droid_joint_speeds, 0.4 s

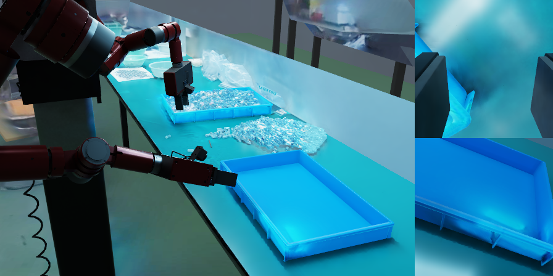R joints 51 -93 79 116 -51 -13 -155, 284 -437 154, 93 -1 -37, 11 -94 31, 78. L joints -121 -87 150 -94 -24 105 -19, 430 243 92, 10 1 -100, -69 -72 -7, 37. Camera -41 -1166 584, 35 85 -39, 93 -38 0

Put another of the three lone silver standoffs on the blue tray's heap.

[0.00, 0.00, 0.00, 0.00, 0.00, 0.00, 0.00, 0.01, 0.33, -0.37, 0.24, -0.07, 0.24, 0.23, 0.24, 0.54]
